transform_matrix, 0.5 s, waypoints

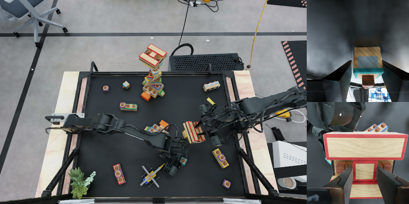R -70 -189 187, -17 68 -72, 97 25 0, 31. L -189 -139 21, -32 -54 -78, 86 -51 0, 38. Camera -295 17 1010, 41 0 -91, 0 -100 0
right matrix: -0.175 0.969 -0.174 -0.070 0.694 0.247 0.676 -0.189 0.698 -0.003 -0.716 0.187; gripper: 0.031
left matrix: 0.396 0.862 -0.315 -0.189 0.670 -0.506 -0.543 -0.139 -0.627 0.004 -0.779 0.021; gripper: 0.038

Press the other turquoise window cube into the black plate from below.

right matrix: -0.174 0.969 -0.175 -0.069 0.694 0.247 0.676 -0.189 0.699 -0.004 -0.715 0.188; gripper: 0.000
left matrix: 0.389 0.863 -0.321 -0.179 0.673 -0.504 -0.541 -0.124 -0.629 -0.005 -0.777 0.041
